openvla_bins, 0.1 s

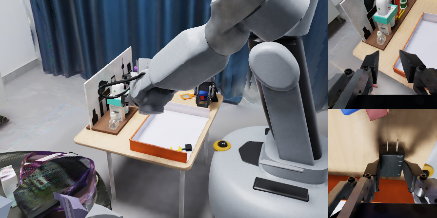R 163 -2 1446, -7 96 28, 96 14 -25, 34. L -104 -14 1080, -26 11 96, 97 4 25, 34. Camera 756, -1 -86 -51

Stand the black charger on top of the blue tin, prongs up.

129 127 128 128 128 128 66 128 128 128 128 128 128 91
